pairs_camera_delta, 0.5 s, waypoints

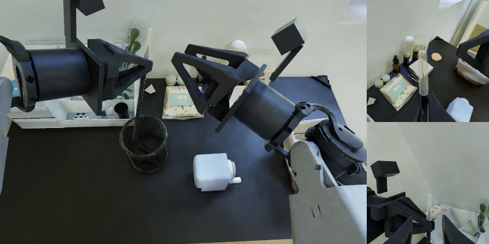R 6 -84 335, -80 -59 9, 43 -46 78, 33. L -58 -81 372, 77 -21 61, 60 56 -56, 7. Camera 533, 1 -50 -86

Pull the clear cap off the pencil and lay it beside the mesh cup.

R: position x=-4 y=-6 z=+0 rotation rx=-0.1 ry=-1.3 rz=+0.1 grip=-1 | L: position x=+0 y=+0 z=-7 rotation rx=+0.0 ry=+1.2 rz=-0.2 grip=-7
